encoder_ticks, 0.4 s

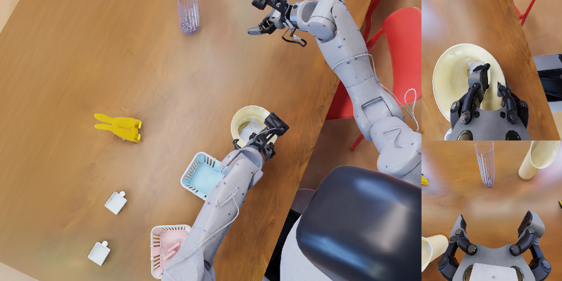R joints -66 -57 111 -85 -54 -29 61, 539 -484 223, 78 13 -61, 17 -99 0, 121. L joints 21 -86 7 -82 37 -13 -33, 287 -211 118, -4 -67 -74, -99 12 -5, 8. Camera 288 103 1368, 11 -16 -98, -81 -59 0
1292,1396,3309,1075,1434,1723,2744,121,2293,1074,2124,1116,2466,1894,1673,8

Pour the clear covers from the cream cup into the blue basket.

1292,1396,3309,1075,1434,1723,2744,121,2280,1110,2082,1044,2395,1936,1616,0
